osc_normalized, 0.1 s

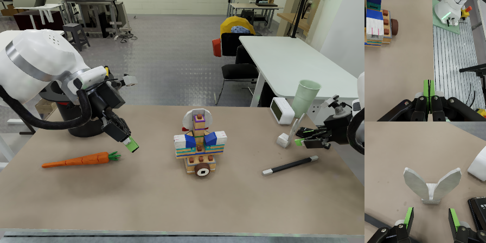R 468 -437 65, 54 45 -71, 64 -77 0, 57. L 310 129 181, -43 -63 -65, -82 -3 57, 0. Camera -64 7 562, 78 -1 -62, -1 -100 1

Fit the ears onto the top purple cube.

[0.000, 0.000, 0.000, 0.000, 0.000, 0.000, -0.37, 0.044, -0.002, -0.037, -0.090, -0.064, 0.018, 1.00]
